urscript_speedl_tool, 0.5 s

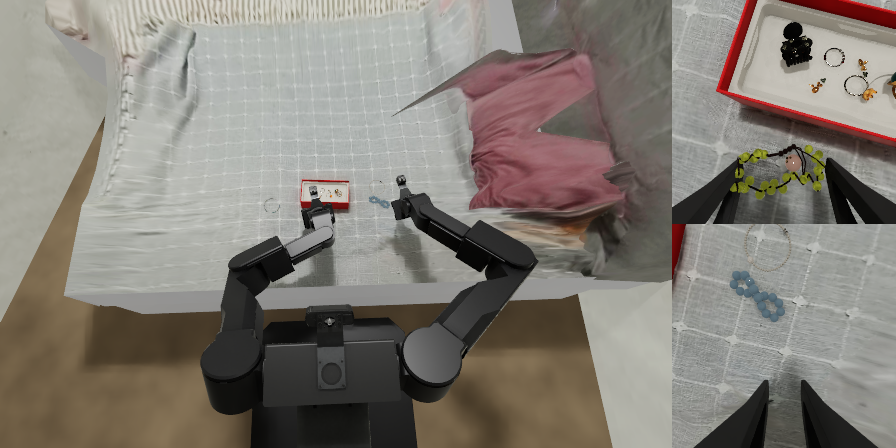R 241 1134 522, -10 94 33, 96 0 30, 25. L -57 1182 527, -14 85 52, 97 0 25, 62. Camera 1235, 1 93 38, 100 -1 0

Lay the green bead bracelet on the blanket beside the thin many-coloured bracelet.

speedl(in_tool([0.000, 0.000, 0.000, 0.00, 0.00, 0.00]), a=5) # right
rq_move(189) # right
speedl(in_tool([0.117, -0.082, -0.030, -0.17, -0.01, 0.25]), a=5) # left
rq_move(110) # left
